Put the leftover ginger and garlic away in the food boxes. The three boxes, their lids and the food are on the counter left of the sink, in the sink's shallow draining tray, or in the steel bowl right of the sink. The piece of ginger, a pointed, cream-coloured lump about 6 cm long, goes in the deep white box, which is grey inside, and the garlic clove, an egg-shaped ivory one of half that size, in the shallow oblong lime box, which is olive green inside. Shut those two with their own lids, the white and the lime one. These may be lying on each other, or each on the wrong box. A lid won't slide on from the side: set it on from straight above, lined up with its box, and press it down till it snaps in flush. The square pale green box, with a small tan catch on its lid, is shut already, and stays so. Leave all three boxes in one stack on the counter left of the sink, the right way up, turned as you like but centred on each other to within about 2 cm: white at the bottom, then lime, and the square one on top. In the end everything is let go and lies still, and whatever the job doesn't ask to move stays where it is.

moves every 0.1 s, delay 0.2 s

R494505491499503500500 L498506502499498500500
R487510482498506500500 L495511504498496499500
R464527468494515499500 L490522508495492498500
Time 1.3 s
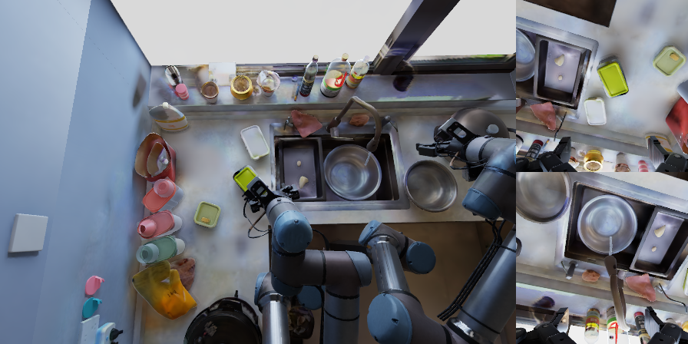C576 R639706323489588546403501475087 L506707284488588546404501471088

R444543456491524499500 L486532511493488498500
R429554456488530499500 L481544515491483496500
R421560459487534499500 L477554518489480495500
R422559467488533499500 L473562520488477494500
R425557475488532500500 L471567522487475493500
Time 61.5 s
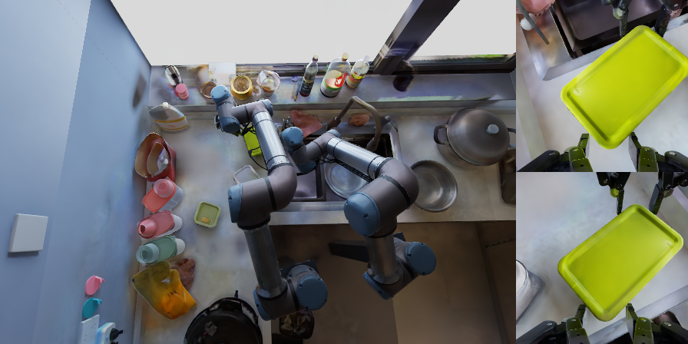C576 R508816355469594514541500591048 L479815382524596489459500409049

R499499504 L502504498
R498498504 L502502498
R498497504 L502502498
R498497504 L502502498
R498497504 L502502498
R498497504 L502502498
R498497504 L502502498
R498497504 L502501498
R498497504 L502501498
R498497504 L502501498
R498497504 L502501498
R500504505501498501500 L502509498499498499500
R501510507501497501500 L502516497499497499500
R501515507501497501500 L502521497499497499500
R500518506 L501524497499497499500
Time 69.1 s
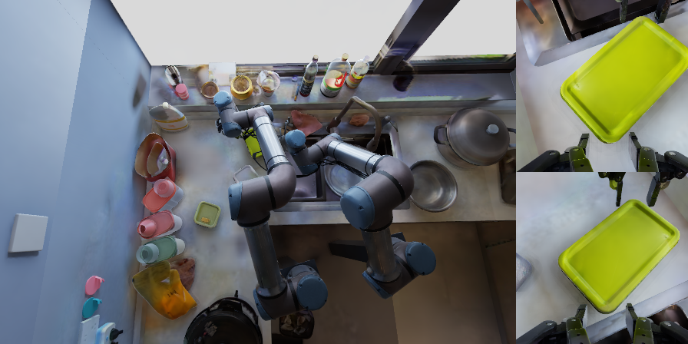C576 R511825355469594513538500593048 L477825382521597492462500407048

R492501502 L507503497
R494501501 L505500499
R496491501 L503490499
R498480501 L503481498
R499458500 L502459496
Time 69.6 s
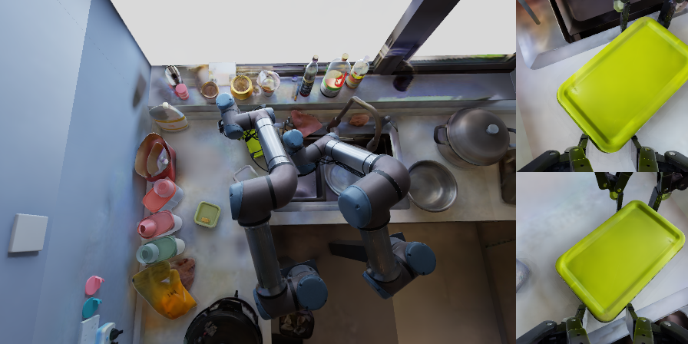C576 R509827356469594512538500593048 L479827382521597492462500408048

R500437500501499501500 L502440494499499499500
R500427492501498501500 L500431485499498499500
R499424483501497501500 L499428476499496499500
R497433464501494501500 L495437454499494499500
R496443447501492501500 L492447435499492500500
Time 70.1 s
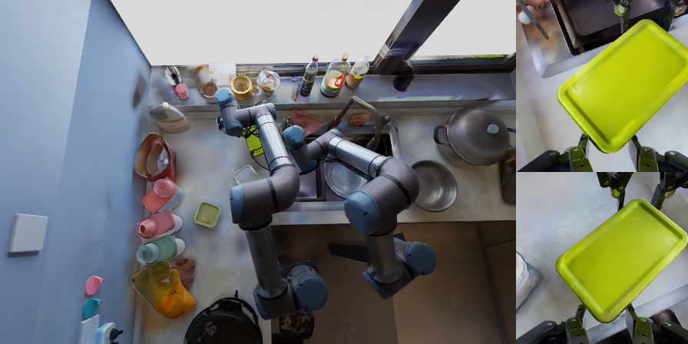C576 R510815355469594512537501593048 L480814381521597492462500407049

R494458431501491501500 L490462418499491500500
R494470421501490501500 L488474407500490500500
R493480415501489501500 L487484400500489500500
R493487412501489500500 L486491396500489500500
R492491412500489500500 L487495396500489500500
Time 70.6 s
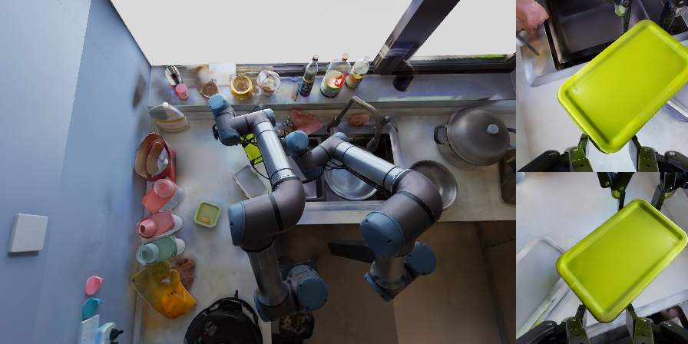C576 R508799338468594510530500595048 L477799362521597493470500405049

R492494412500489500500 L487497396500489500500
R493499424500490500500 L489502410500490500500
R494503436501492500500 L491506423499491499500
R496509455501494501500 L494511445499494499500
R497513471501496501500 L497515463499496499500
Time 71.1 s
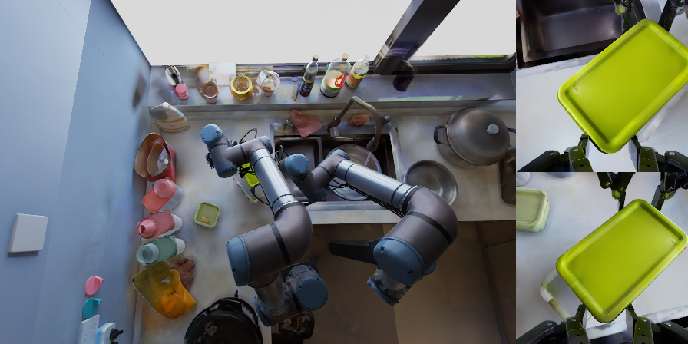C576 R506797312467594506519500598048 L472797332521598496481500402049

R498510484 L499513478
R498507492 L500510488
R498505496 L500507493
R498503499 L501504496
R498501500 L501503497
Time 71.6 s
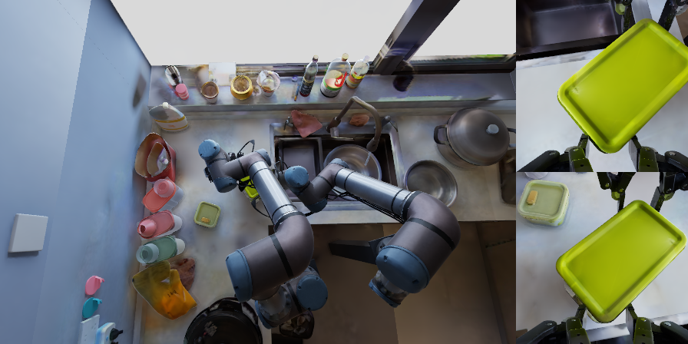C576 R506800303467594505515500599048 L471800321522597496485500401049

R498501500 L501502498
L501502498
L501502498
L501502498
L501502498
L501502498
L501502498
L501502498
L501502498
L501502498
R499506501 L502508499
R499513501 L502514499
R499517501 L502519499
R499519501 L502522499
R499516501 L502518499
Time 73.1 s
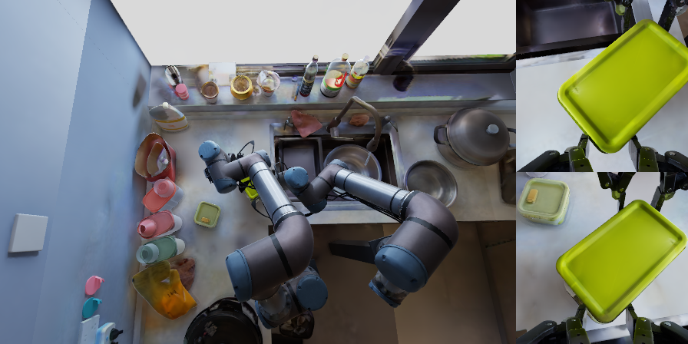C576 R506801303466594505515500599048 L471801321522598497485500401049

R499511501 L502513499
R503507501 L498509499
R506504500 L495506499
R509501500 L492503499
R510499499 L490500500
